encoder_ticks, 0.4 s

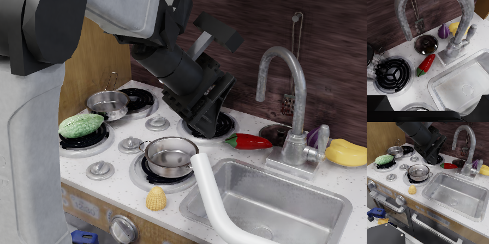R joints 11 100 67 -22 25 33, 413 32 164, 59 -31 -74, -49 -87 -3, 48. Camera -161 -281 584, 72 44 -53, 52 -86 0
2175,3188,2811,1801,2328,2425,48

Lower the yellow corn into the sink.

2152,3038,2671,1782,2145,2204,53
